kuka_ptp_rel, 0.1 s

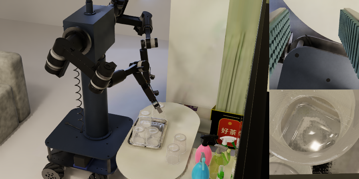R joints -28 81 -82 42 62 49, 465 20 136, 39 25 -88, 54 -84 0, 70. L joints 22 52 -108 118 -82 92, 349 193 134, 12 3 -99, 27 -96 0, 40. Torso joints 11. Base. Camera 928 -1841 1408, -27 82 -51, 95 32 0

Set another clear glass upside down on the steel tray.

R: PTP_REL {A1 -2.03, A2 0.51, A3 1.65, A4 -1.73, A5 -1.25, A6 -0.28}
R: GRIP(66.2)
L: GRIP(39.9)
